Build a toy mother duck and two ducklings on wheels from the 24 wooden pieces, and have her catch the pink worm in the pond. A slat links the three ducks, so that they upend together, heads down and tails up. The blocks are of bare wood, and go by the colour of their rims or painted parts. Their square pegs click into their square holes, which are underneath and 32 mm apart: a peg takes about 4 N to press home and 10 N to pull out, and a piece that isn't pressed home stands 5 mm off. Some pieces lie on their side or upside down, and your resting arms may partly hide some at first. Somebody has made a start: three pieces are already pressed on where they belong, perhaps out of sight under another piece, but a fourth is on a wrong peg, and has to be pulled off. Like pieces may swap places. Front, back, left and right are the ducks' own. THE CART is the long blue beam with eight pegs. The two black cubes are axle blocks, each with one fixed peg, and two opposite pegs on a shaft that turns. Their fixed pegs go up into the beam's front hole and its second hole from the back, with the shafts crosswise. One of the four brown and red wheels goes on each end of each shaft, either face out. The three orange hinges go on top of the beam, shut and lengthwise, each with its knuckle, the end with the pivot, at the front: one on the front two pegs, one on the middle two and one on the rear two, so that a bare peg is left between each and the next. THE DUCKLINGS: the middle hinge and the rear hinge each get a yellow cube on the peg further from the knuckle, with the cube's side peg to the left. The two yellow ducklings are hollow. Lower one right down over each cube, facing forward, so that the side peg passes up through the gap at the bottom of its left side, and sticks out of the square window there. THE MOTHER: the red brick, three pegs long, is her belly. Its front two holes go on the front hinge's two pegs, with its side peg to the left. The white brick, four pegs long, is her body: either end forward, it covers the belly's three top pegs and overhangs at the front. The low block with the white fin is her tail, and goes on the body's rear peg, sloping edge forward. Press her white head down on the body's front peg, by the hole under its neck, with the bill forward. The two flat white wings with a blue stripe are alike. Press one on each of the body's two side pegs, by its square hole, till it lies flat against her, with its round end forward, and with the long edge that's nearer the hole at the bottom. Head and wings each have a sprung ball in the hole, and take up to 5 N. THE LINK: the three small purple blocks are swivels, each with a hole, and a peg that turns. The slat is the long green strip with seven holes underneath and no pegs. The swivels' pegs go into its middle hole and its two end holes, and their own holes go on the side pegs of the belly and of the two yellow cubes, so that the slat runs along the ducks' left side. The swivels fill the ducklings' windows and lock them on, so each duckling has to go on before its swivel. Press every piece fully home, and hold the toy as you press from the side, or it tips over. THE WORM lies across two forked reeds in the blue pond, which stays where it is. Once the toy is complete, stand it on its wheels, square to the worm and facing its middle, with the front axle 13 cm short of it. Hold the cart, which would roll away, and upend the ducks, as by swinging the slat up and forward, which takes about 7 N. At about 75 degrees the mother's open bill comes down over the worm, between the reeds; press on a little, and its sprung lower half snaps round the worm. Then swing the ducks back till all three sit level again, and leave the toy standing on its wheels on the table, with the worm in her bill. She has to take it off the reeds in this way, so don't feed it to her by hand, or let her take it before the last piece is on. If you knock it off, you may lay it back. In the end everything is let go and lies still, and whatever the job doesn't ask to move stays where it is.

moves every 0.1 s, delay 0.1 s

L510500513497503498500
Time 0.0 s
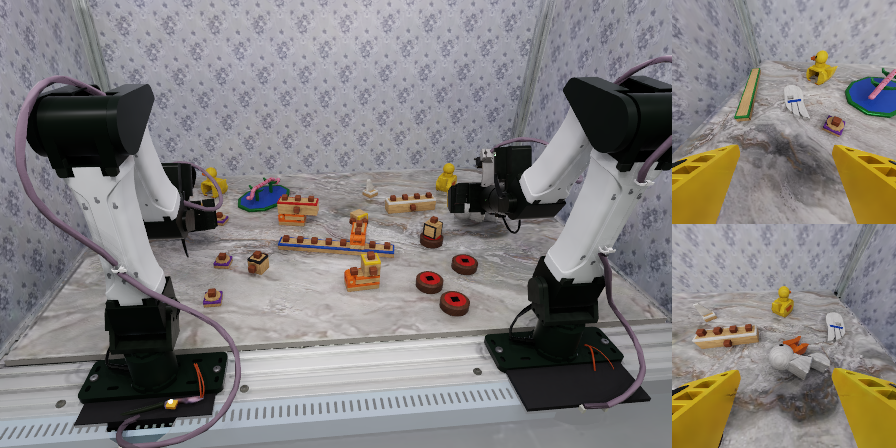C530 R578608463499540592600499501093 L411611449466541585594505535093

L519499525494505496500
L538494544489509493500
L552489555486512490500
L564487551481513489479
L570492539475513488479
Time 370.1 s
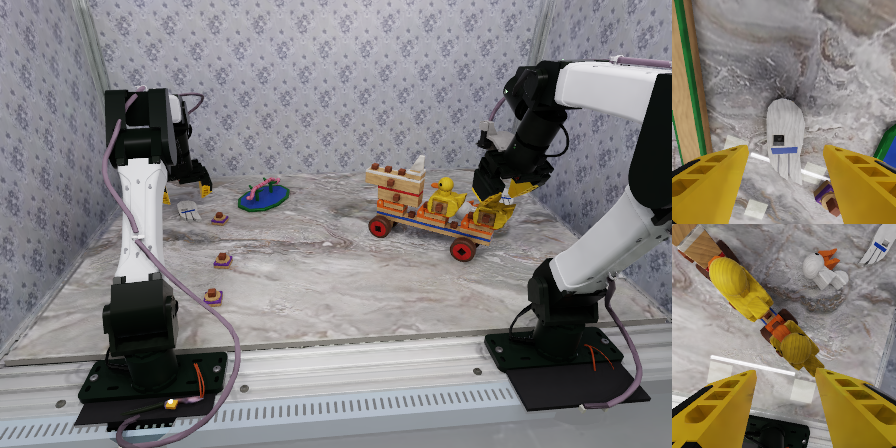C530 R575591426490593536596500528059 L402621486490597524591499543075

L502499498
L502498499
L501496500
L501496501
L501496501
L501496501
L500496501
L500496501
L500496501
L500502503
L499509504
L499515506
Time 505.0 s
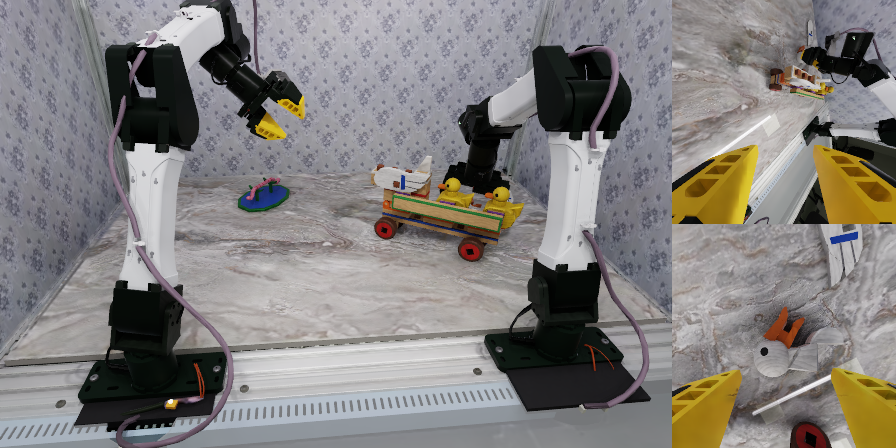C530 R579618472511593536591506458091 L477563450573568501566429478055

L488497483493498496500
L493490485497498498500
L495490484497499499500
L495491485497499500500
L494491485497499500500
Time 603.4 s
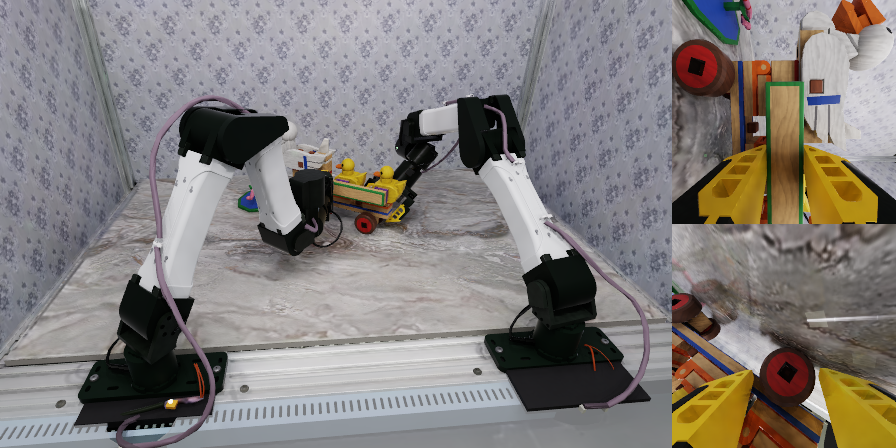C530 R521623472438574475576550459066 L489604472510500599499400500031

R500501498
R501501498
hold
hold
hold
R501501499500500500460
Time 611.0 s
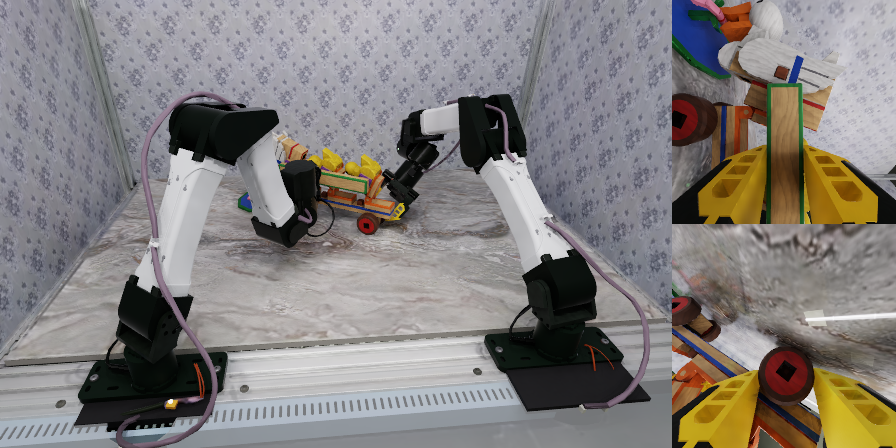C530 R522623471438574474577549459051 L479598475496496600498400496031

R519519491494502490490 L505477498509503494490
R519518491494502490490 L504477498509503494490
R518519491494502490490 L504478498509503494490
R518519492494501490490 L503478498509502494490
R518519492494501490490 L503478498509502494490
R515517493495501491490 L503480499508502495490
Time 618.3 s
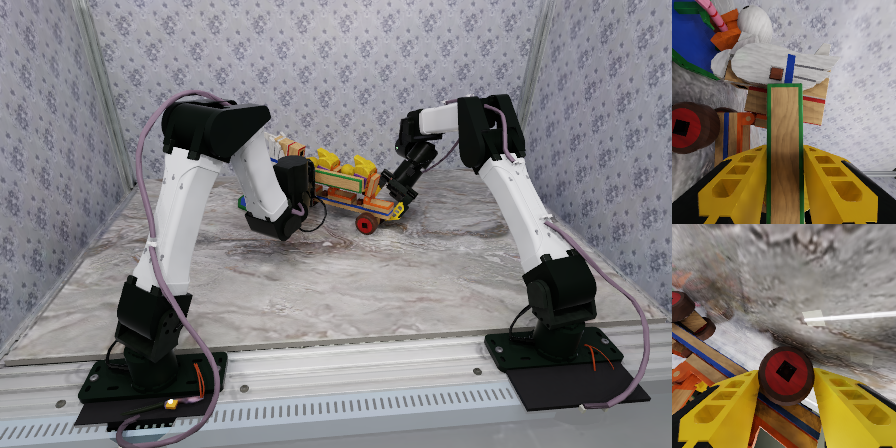C530 R522623471440576474578548458051 L478599479502499600499400499031

R482491512509499509490 L536513486495512503490
R482491512509499509490 L536513486495511503490
R482492512508499508490 L535515485495511504490
R483492512508499508490 L535517485494510504490
R484492511508499508490 L535518484494509504490
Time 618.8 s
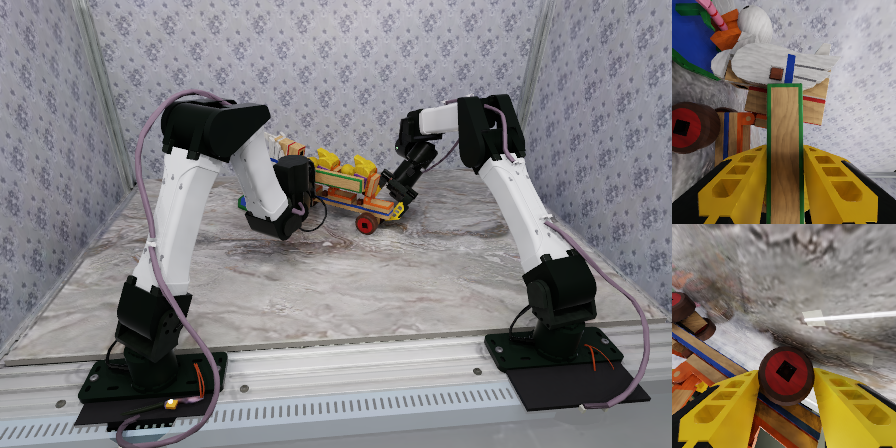C530 R522623471440576474577547458051 L478599479501499600499400499031

R484492511508499508490 L535520484494509504490
R484493511508499508490 L535519485494510504490
R484493511507499508490 L535520485494510504490
R484493511507499508490 L535520485494511504490
R484492511508499508490 L535520486494511504490
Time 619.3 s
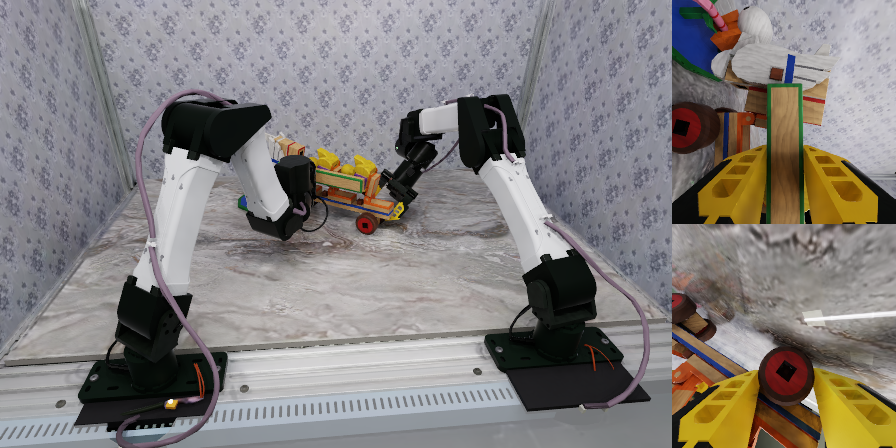C530 R522623471440576474578547458051 L478598478500499600499400499031

R484492512508499508490 L535520486494511504490
R484492512508499508490 L535519486494511504490
R484492512508499508490 L535519486494511504490
R484493512508499508490 L535519486494511504490
R482492512508499508490 L539515484495513503490
R481491513509498509490 L542512483496514503490
R481491513509499509490 L542511483496514502490
R480490513509498510490 L545509482497515502490
R479489513509498510490 L547506481498516501490
R479489513509498510490 L549504481499517501490
R479489514510498510490 L549504481499518501490
R478489514510498511490 L551502480500518500490
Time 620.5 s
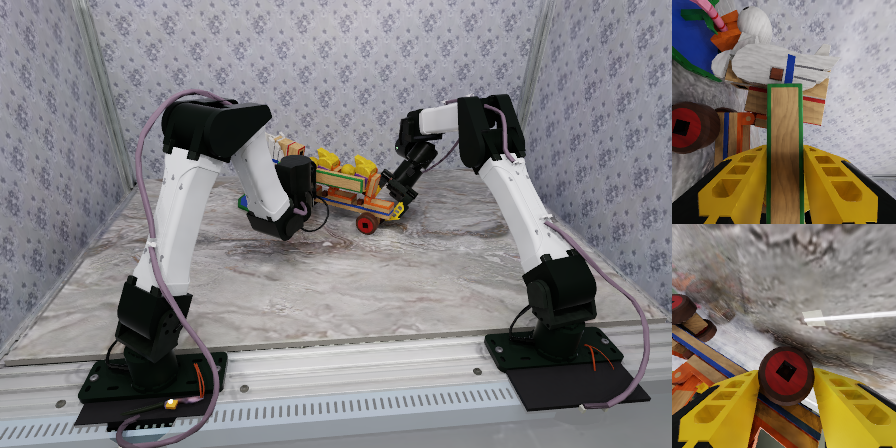C530 R522623471440576474578547458051 L478598478499499600500400499031

R477488514510498511490 L553500479500519500490
R476487514510498511490 L555498479501520499490
R476487514510498511490 L555498479501520499490
R476487514510498511490 L554499479501521499490
R476487514510498511490 L554499479501521499490
R476487514510498511490 L554499479501521499490
R476487514510498511490 L554499479501521498490
R476487514510498511490 L554499479501521498490
R476487514510498511490 L554499479501521499490
R476487514510498511490 L554499479501521499490
R476487514510498511490 L554499479501521499490
R480491512509498509490 L546505482499517500490
R484494510507499507490 L538511484497514501490
R484494510507499507490 L538511484497514501490
R486496508506499506490 L532516485496512502490
R488498508506499505490 L528519486495510503490
R490500507505499504490 L524522487494509504490
R491501506504499503490 L521524488493508505490
R491501506504499503490 L521524488493508505490
R492502506504499503490 L518526489493507505490
R493503505503499502490 L516528489492506505490
R494504504503499502490 L514529490492505506490
R495505504502499501490 L512531491491504506490
R496505503 L510532491491503507490
R496505504 L510532491491503507520
R496505503 L511532491491504507520
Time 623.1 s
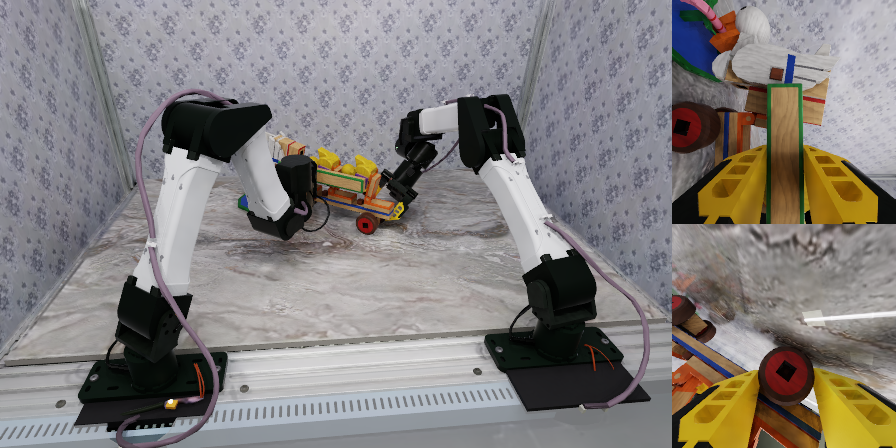C530 R522623471440576474578547458051 L478598478499499600501400499031

R496505503 L512533491491504507517
R496505503 L512538491488504508500
R496505503 L513539491488504508500
R496505503 L513539491488504508500
R496505503 L511539492488504508500
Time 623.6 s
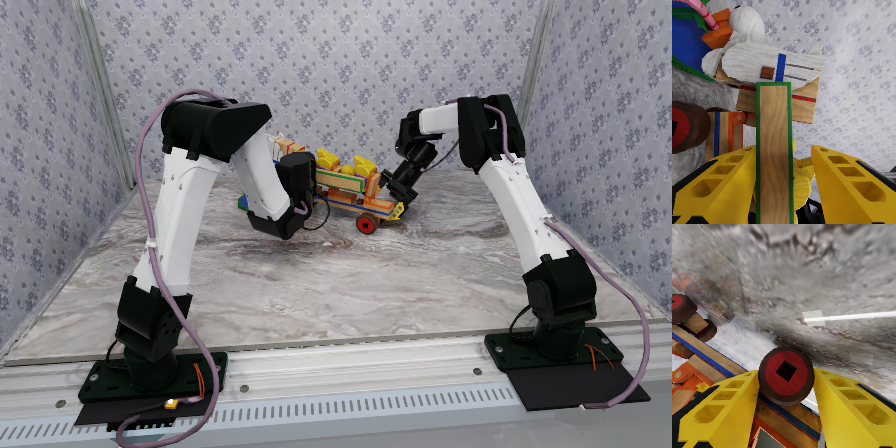C530 R522623471440576474578547458051 L478596478499496600499400496050

R496505503 L509538492489503508500
R496505503 L504537494489502508500
R496505504 L500534497490501507500
R496505503 L499529499491500506500
R496505503 L500520500494500505500
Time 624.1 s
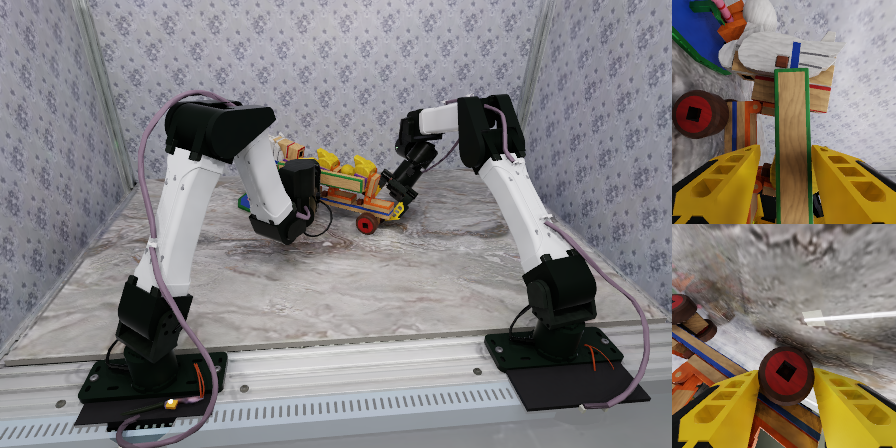C530 R522623471440576474578547458051 L481601476501501600502400501050

R496505504 L499518500495500504500
R496505503 L500517500495500504500
R496505503 L500517500495500504500
R497505504 L500515500495500504500
R496505504 L500516500495500504500
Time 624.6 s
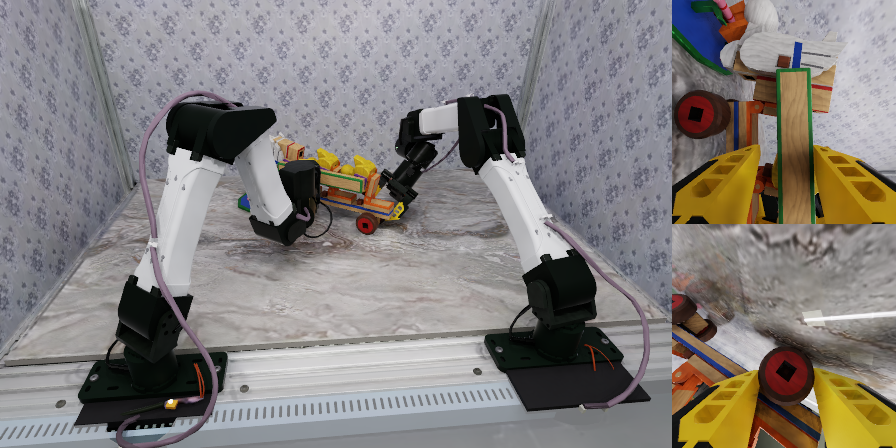C530 R522623471440576474578547458051 L481601476501501600502400501050

R496505503 L497499500499499500516
R496505504 L495482501502498496516
R497505503 L495479502503503496508
R497505503 L495473502504507495500
R497505503 L497474502504515495500
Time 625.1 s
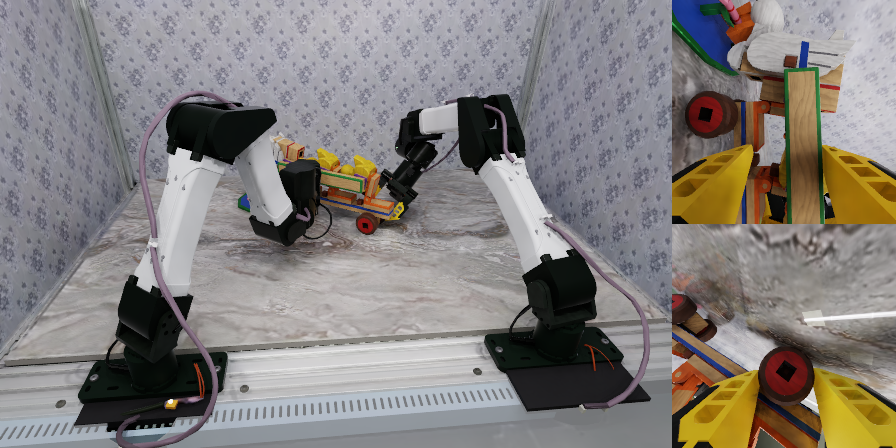C530 R522623471440576474578547458051 L481603475502504600504400504066

R496505503 L497475502504520495500
R496505503 L497477503505525495500
R497505504 L498478503505528495500
R497505503 L498479502505529495500
R496505503 L498480500505529495500
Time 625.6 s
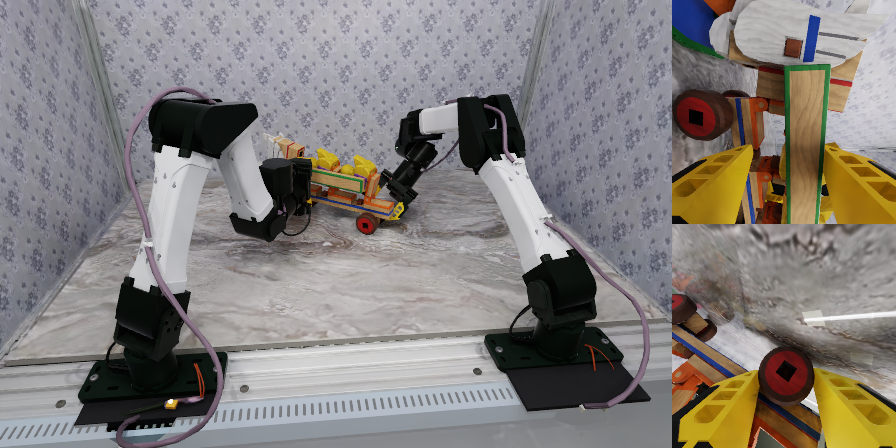C530 R522623471440576474578547458051 L480603477529505595503400505066

R496505504 L499481499505530496500
R497505503 L500482498505531496500
R497505503 L503483498505531496500
R497505503 L506483499505531496500
R497505503 L507483499505528497500
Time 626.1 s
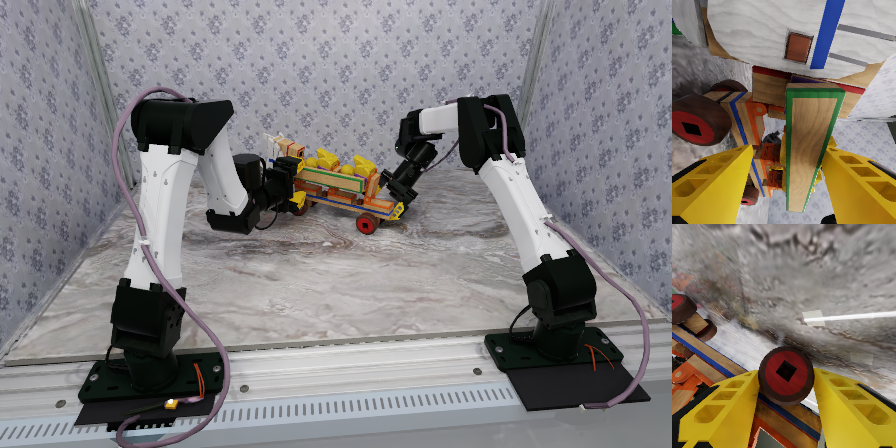C530 R522623471440576474578547458051 L478603477560505580502400504066

R497505503 L507483498504526497500
R497505503 L507483497504521498500
R497505503 L506483497504517498500
R497505503 L505483498504511498500
R497505503 L504483499504508498500
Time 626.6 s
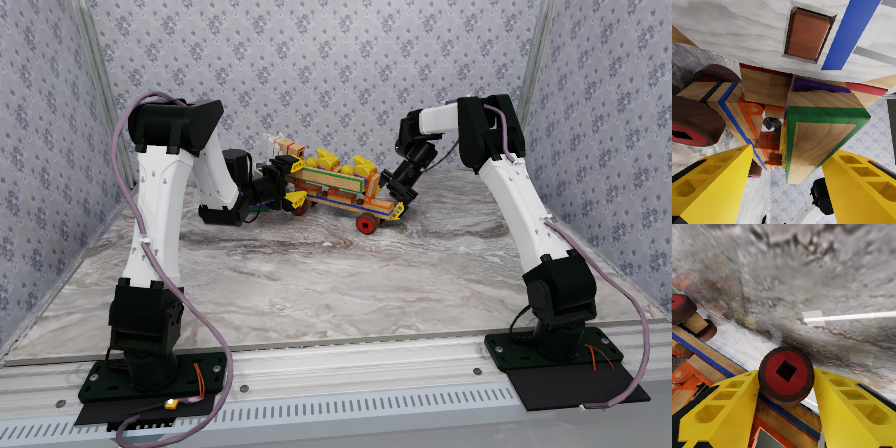C530 R522623471440576474578547458051 L479603477577504564501400504066

R497505503 L502483501505505498500
R497505504 L501483502505503498500
R497505503 L500483503505502498500
R497505504 L499483504505501498500
R497505503 L498484504505500498500
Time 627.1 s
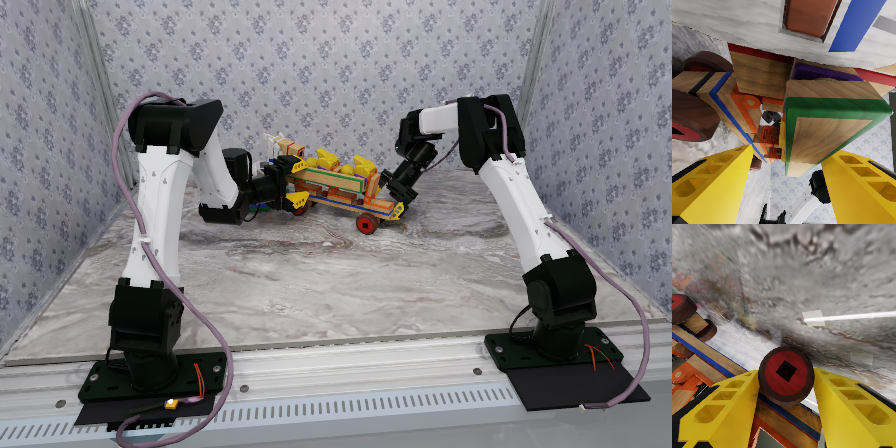C530 R522623471440576474578547458051 L481602476581504558501400505066

R497505503 L497487504504499498500
R497505504 L497490503503499498500
R497505503 L498491502503499499500
R497505503 L499491501504499499500
R497505503 L499493501503499500500
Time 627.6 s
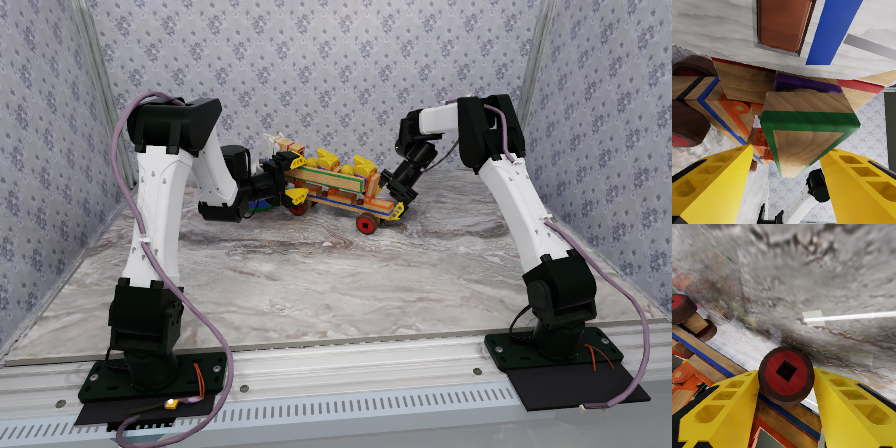C530 R522623471440576474578547458051 L480600477582502558500400503066

R497505503 L499495500
R497505503 L499497500
R497505503 L499497500
R497505503 L500498500
R497505503 L500498500
R497505503 L500498500
R497505503 L500498500
R497505503 L500498500
R496505503
R497505504
R497505503
R497505503
R497505503
R496505503 L500497500501500500484
R496505503 L500495500500500500484
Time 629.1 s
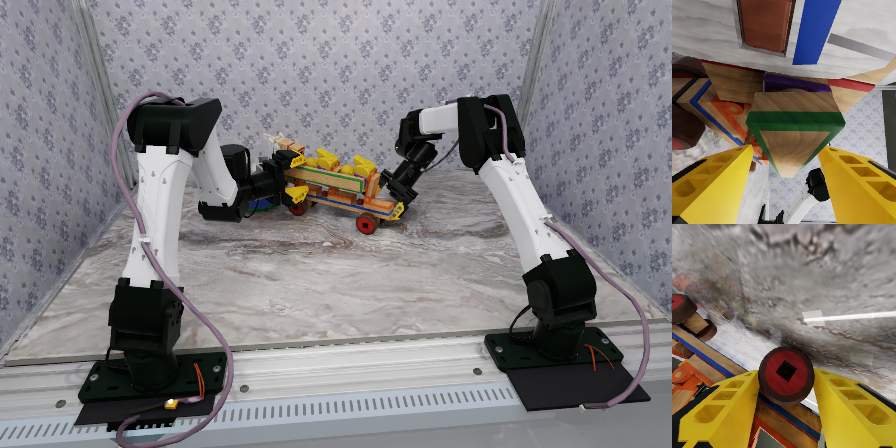C530 R522623471440576474578547458051 L480599477582500558499400501062

R497505503 L500495500500500500460
R497505504 L500496500500500500460
R497505503 L500500500499500500466
R497505504 L500500500500500500470
R497505503 L500500500500500500470
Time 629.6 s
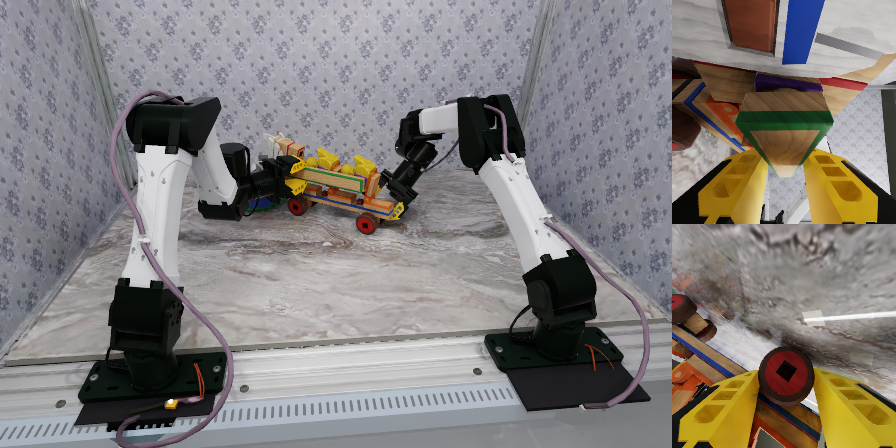C530 R522623471440576474578547458051 L480598477581500558499400501031

R497505503 L500500500500500500470
R493503506504499502490 L510498493501505500490
R488501509506499504490 L519496487502509500490
R485499511507499506490 L527494480503513500490
R481497512508498508490 L533492475504517500490
R479496513509498509490 L537491472505519500490
R477494515510498509490 L540490468505521500490
R478495514510498509490 L540491468505520500490
R479495514510498509490 L541492468504519500490
R479496513509498509490 L542493468503518500490
R480496513509498508490 L542494468502518500490
R481496513509498508490 L543496467501517500490
R481497512508498508490 L544498467500516501490
R482497511508498507490 L543501468500515501490
R484498511507499506490 L543504469499514501490
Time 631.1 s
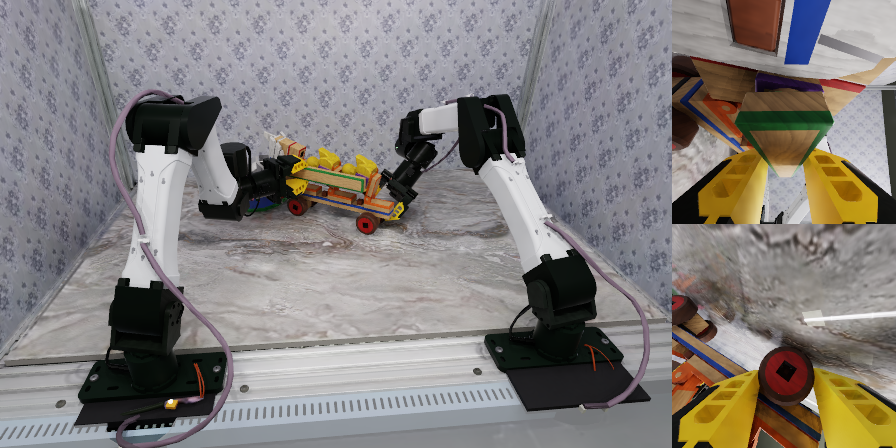C530 R522623471440576474578547458051 L481598477581500559500400501031

R485499510507499506490 L542509470498513501490
R487500509506499505490 L541513471496511501490
R488500508505499505490 L539518473495510501490
R490501507505499504490 L536523475494508501490
R491502506504499503490 L532529478492507502490
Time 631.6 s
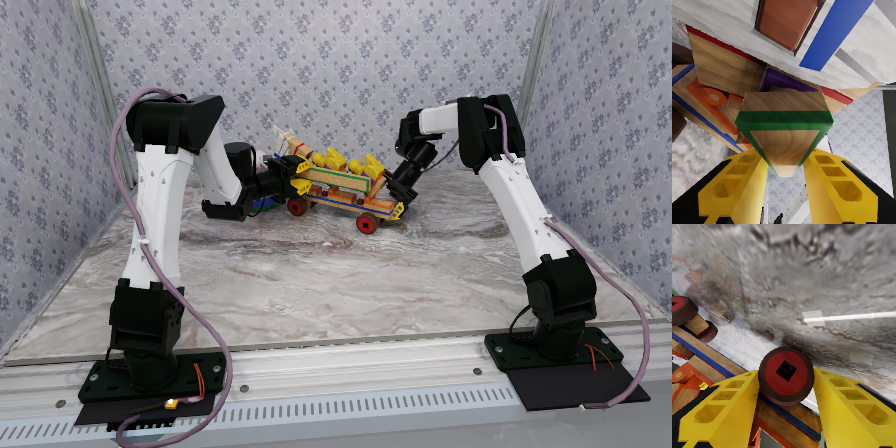C530 R522623471440576474578547459051 L484598475581500559500400501031

R493503505503500502490 L528534480491505502490
R494503504503500502490 L525539483489503503490
R495504503502500501490 L522542484488502503490
R496504503 L521543485488503503490
R496504503 L519545486487502503490
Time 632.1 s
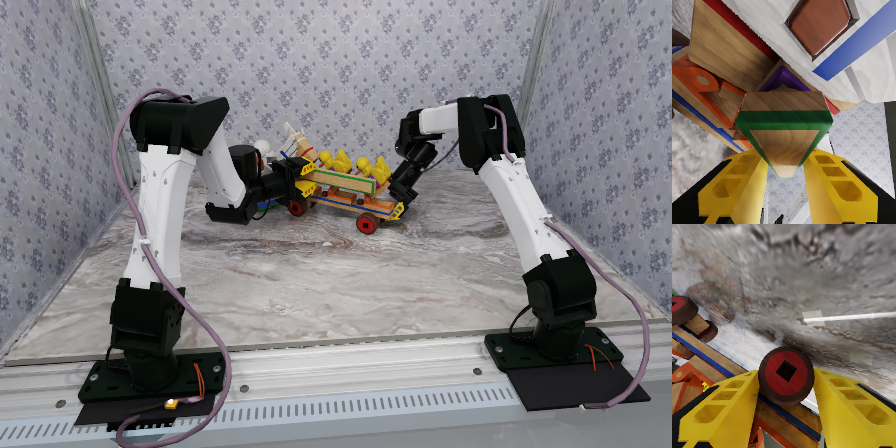C530 R522623471440576474578548459051 L486598473580500560499400501031

R496505503 L517548486487502503490
R497505503 L517550487486502503490
R497505502 L517553486486502504490
R497505502 L518555486485502504490
R497505502 L518556486485502504490
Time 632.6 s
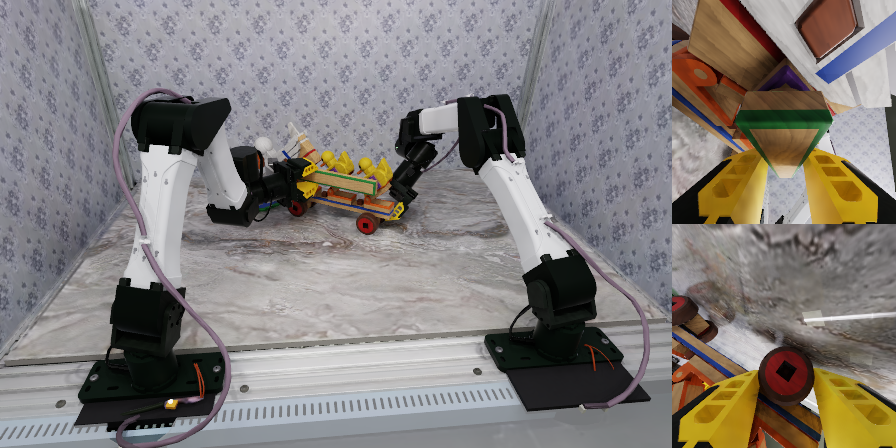C530 R522623471440576474578548459051 L487598473580500560499400500031

R497505502 L517556486485502504490
R497505502 L515555487484502504490
R497505502 L514554488484502504490
R497505502 L512553489484502504490
R497505502 L512553489484502504490
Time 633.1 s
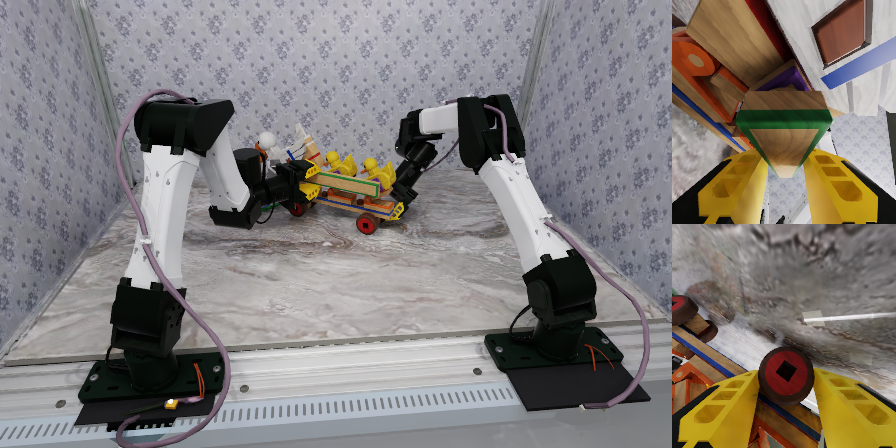C530 R522623471440576474578548459051 L488599472580499560499400500031

R497505502 L512553489484502504490
R497505502 L512553489484502504490
R497505502 L512553489484502504490
R494504504 L518551482485506504490
R492503505503500503490 L524549476486510504490
R490502506504500503490 L527549472486513504490
R489501507504500504490 L530547469486514503490
R489501507504500504490 L529549469486514504490
R489501507504500504490 L529550469486513504490
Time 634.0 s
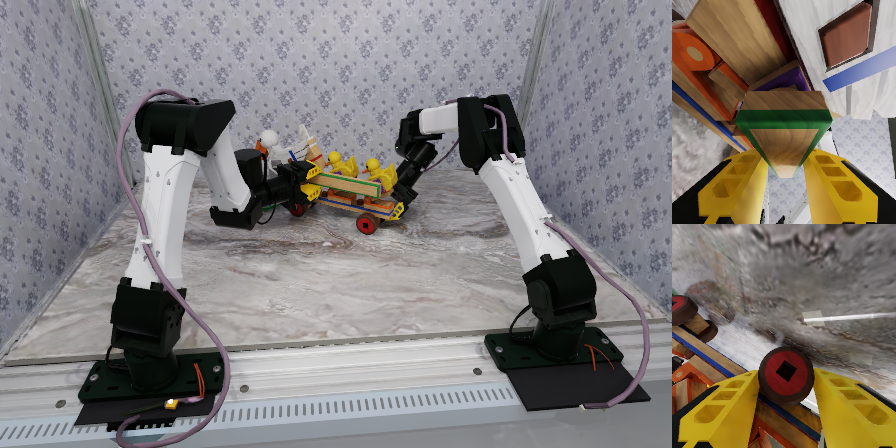C530 R522623471440576474578548459051 L489600472580500560499400500031

R490501507504500504490 L529552469486513504490
R490501507504500504490 L528553469486512504490
R490502506504500503490 L526554470486511504490
R491502506504500503490 L525555471485511504490
R491502506504500503490 L522554472486510504490
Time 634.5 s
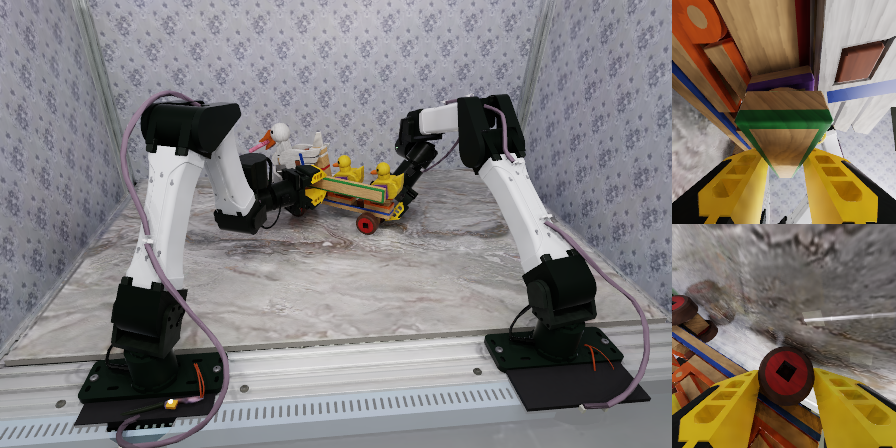C530 R522623471440576474578548459051 L492602470580501560500400501031

R492502506503500503490 L520553473486510504490
R492502505503500503490 L518552474486509504490
R492503505503500502490 L518553474485509504490
R492503505503500502490 L518554474485509504490
R492502505503500503490 L518555474485509504490
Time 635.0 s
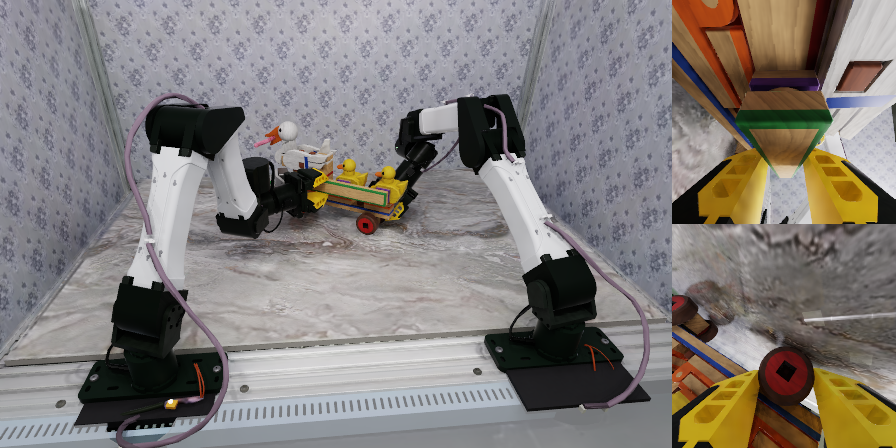C530 R522623471440576474578548459051 L493604470580500560500400501031

R492503505503500503490 L518555474484509505490
R492502505503500503490 L518555474484509505490
R492503505503500502490 L518555474483509505490
R492503505503500502490 L518555474483509505490
R492503505503500503490 L518555474483509505490
R492502505503500503490 L518555474483509505490
R492503505503500503490 L518555474483509505490
R492503505503500503490 L518555474483509505490
R494502504502500502490 L514544480487507504504
R496502503 L510533485490505503500
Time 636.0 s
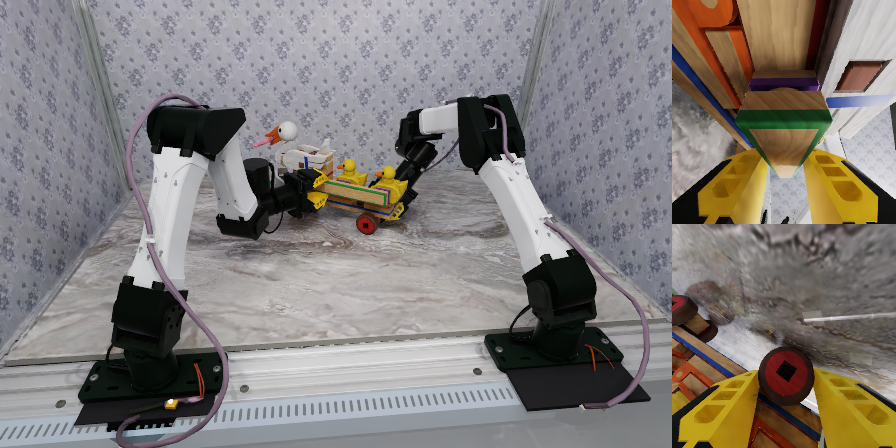C530 R522623471440576474578548459051 L493604470580499560499400500031

R497498502501500502490 L507524490493503502500
R498494501 L504514494496502501500
R496487502501501504504 L503511496497501501500
R494481502502501506500 L502508497498500500500
R493479502502501506515 L502508497
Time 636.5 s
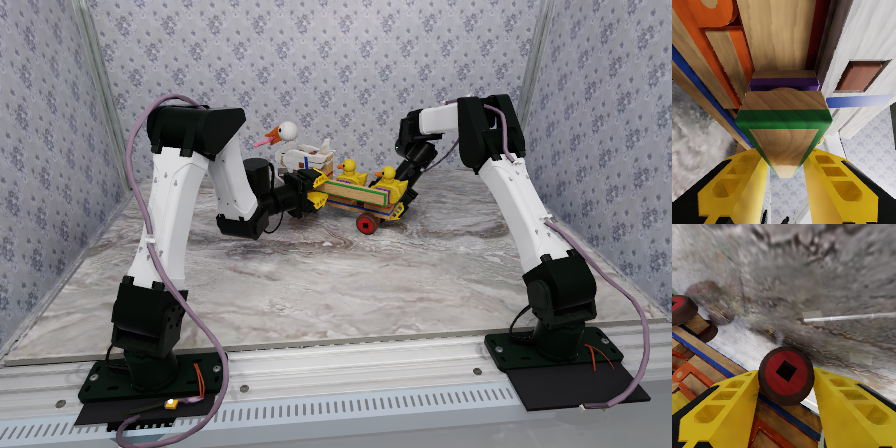C530 R522623471440576474578548459051 L493604470580499560499400500031

R493477502502501507515 L503508496
R495479503502501506510 L503507496
R498480504502501505500 L503507496
R503478505502501504500 L502506497498501500521
R508475507501501504500 L502504497499501500521
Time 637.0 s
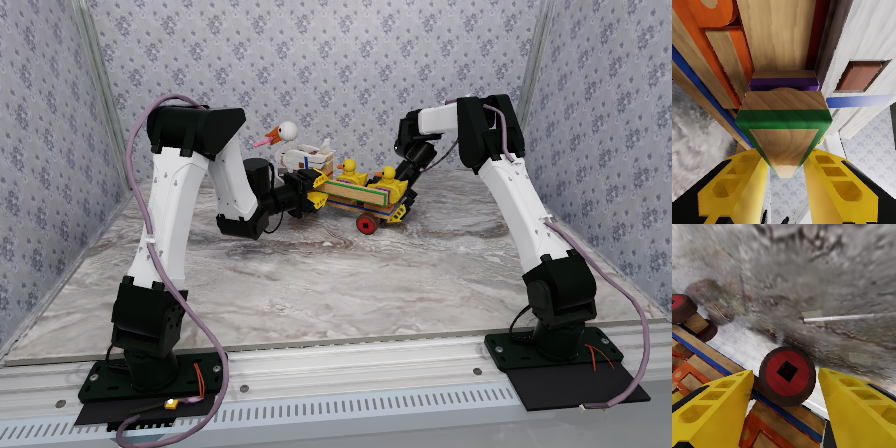C530 R522623471440576474578548459065 L493604470580499560499400500031

R515471509501501503500 L501503496499501500514
R520470508 L500502496
R529463507502501502500 L494502492
R534456506505500503500 L490502488
R540441493514496499500 L478500480497501502500
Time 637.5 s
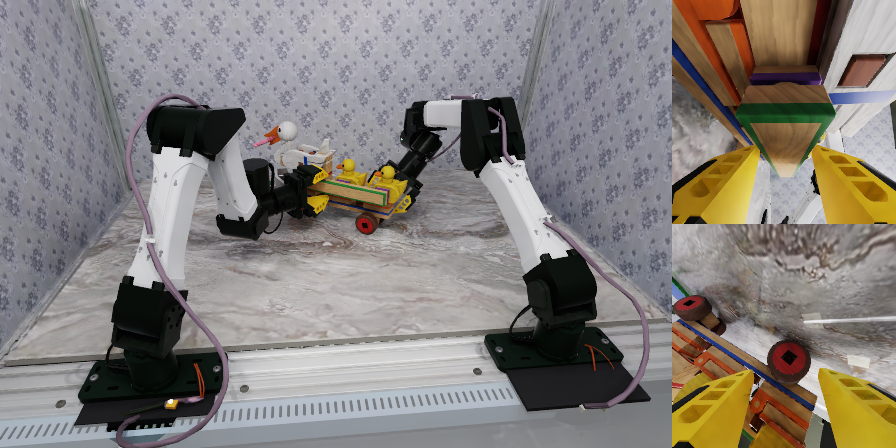C530 R526617474440577476578549462065 L492604469580500560499400501052

R545428481523491495500 L466496476496501503500
R550415464531487491500 L449494470495498510508
R551405462541484490500 L440497466493497516508
R554418456544483487495 L442506474494494527505
R556438454543483484495 L447515485494492536500
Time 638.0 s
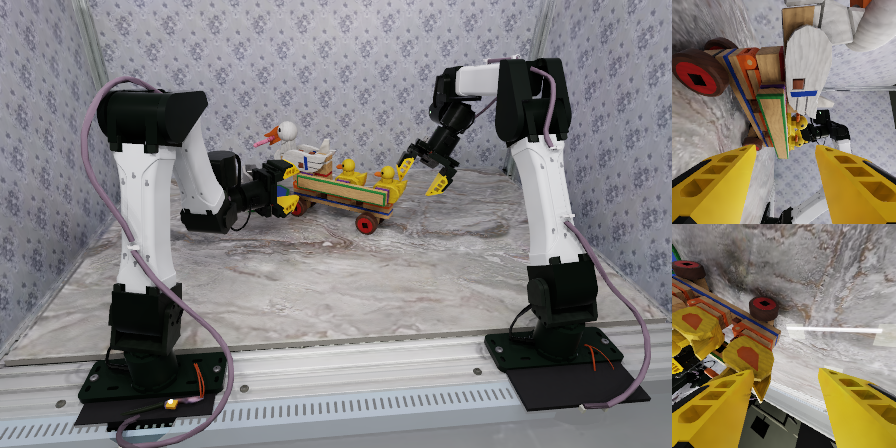C530 R544599461453587486588545483064 L473597461574508566509400502059

R557462450540483481500 L455526487491493543500
R556474450539483479500 L456534485487493548500
R553486453538485479500 L455530479486497550500
R550491458537486479500 L453524471486500552500
R541496473532490482500 L454520456483505552500
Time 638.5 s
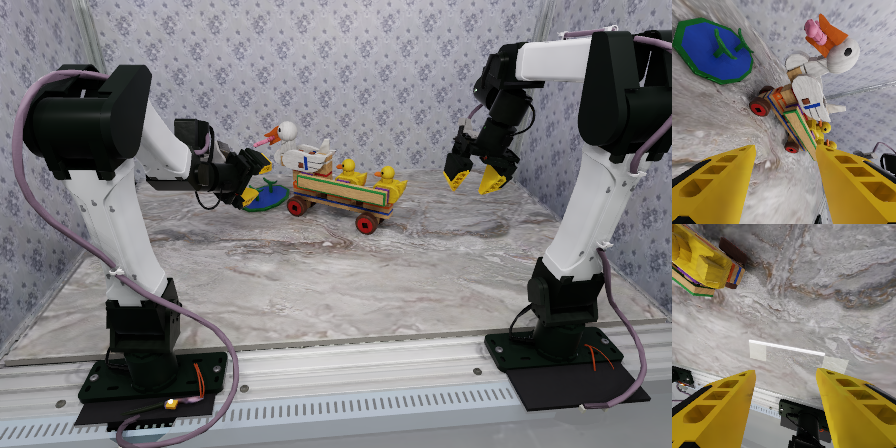C530 R565592433476596512596522516061 L456595457554541573556417504060

R533497484527492484500 L455517445480508551500
R520493501521495490500 L457513432477513549500
R511489509517497495500 L457510422475516547500
R506485513514499499500 L461507415473519543500
R503485512513500501500 L465504411471520539500
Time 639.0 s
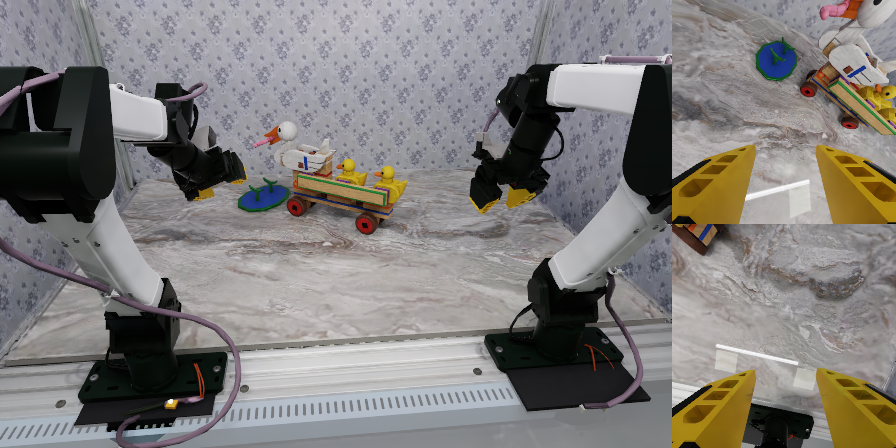C530 R574595424490596526596503528061 L440591440525573563594465503060

R502486509512501501500 L472504420473518531500
R502486508511501502500 L478504430475516525500
R501487507510501502500 L485508451480510516500
R500491505507501502500 L491508469485506509500
R499496503503500501500 L495507482489503504500
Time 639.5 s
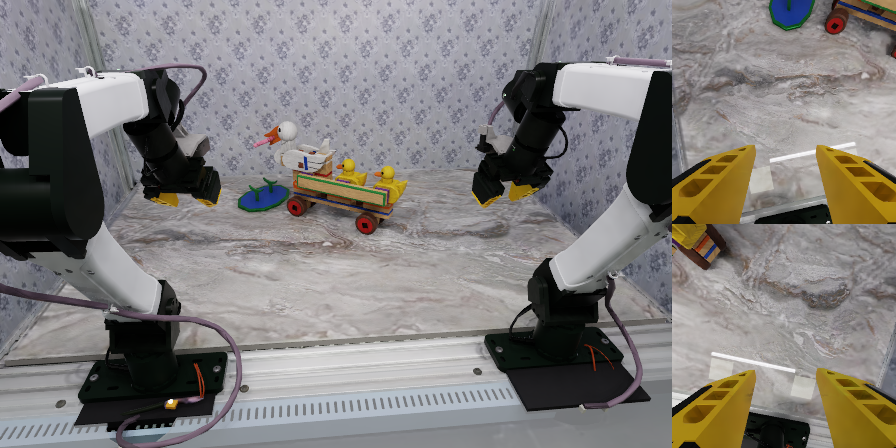C530 R575592426490593534596500528061 L432589418507590544599498488060

L497504488492501501500
L498502491494500500500
L499502493495499500500
L500502495496499500500
L500503496496499500500
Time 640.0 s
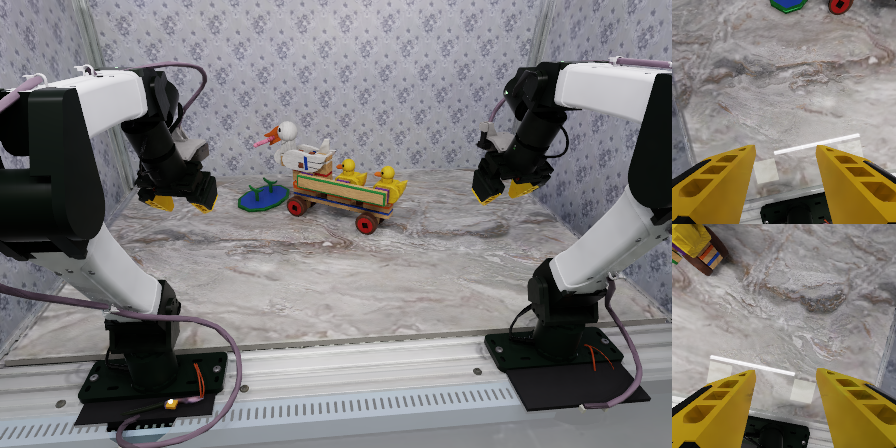C530 R575591427490593536596500528061 L431590415506592540599500486060

L500503498
L501502500
hold
hold
hold
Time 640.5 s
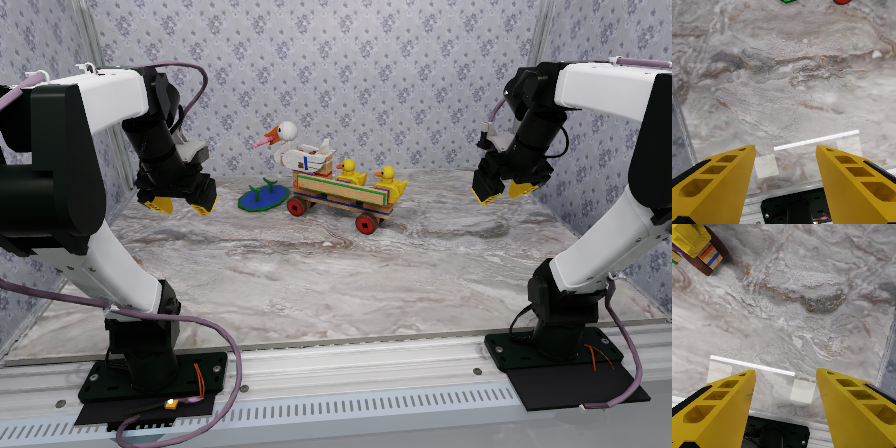C530 R575591427490593536596500528061 L431590414505593536599500486060

hold
hold
hold
hold
hold
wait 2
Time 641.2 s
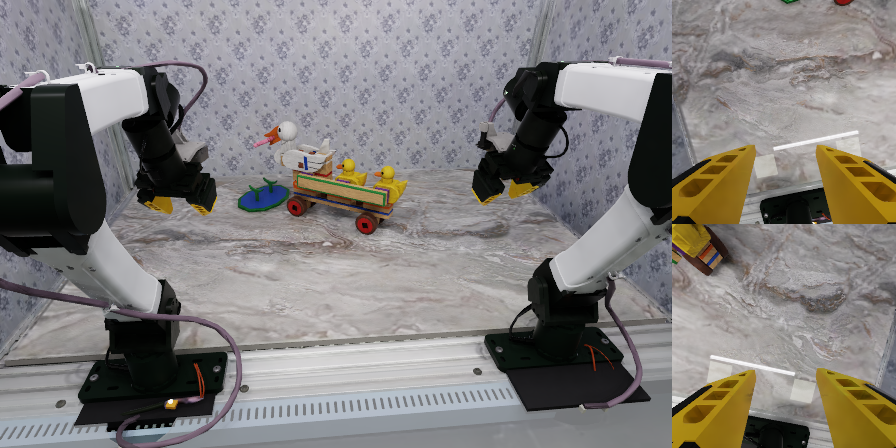C530 R575592427490593536596500528060 L431590414505593536599499487060

hold
hold
hold
hold
hold
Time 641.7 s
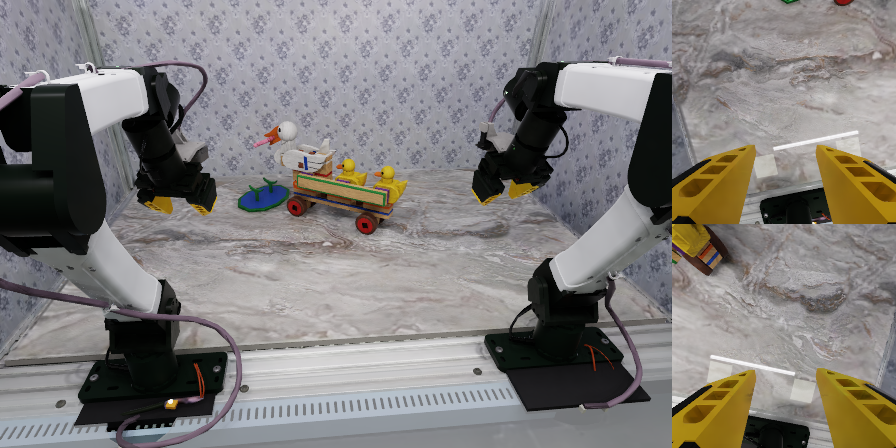C530 R575592427490593536596500528060 L431590414505593536599499487060

done
